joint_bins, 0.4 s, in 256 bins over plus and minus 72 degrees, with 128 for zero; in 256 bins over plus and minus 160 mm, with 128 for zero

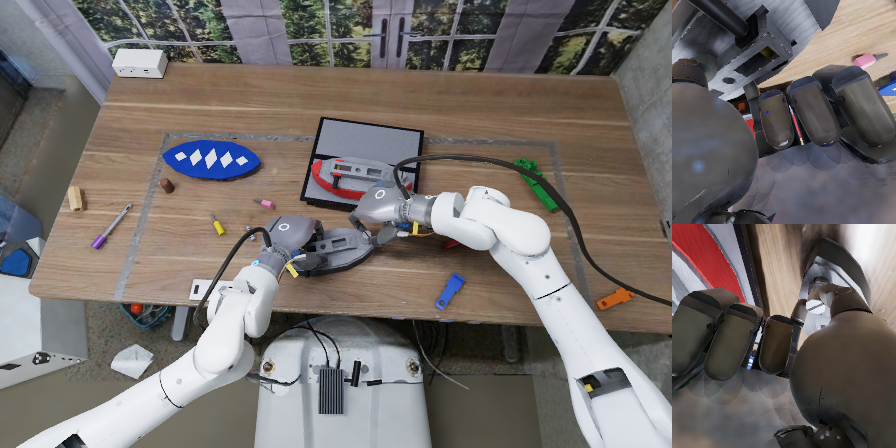R joints -44 -38 -22 -106 -48 35 42, 461 -68 73, 0 0 -100, -83 -56 0, 14, tips -63 -152 224, -62 -176 225, -31 -144 132, -12 -150 119, 3 -158 114. L joints 57 42 46 -131 55 44 -22, 436 36 59, 6 -26 -96, 98 21 0, 28, tips -67 146 221, -66 184 222, -29 146 128, -12 151 120, 5 160 111. Camera 121 -9 855, 42 1 -91, 0 -100 -2

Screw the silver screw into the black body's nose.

118 131 131 116 121 109 132 0 128 128 128 128 128 128 128 128 128 128 128 128 128 128 128 128 128 128 128 128 128 129 0 128 128 128 128 128 128 128 128 128 128 128 128 128 128 128
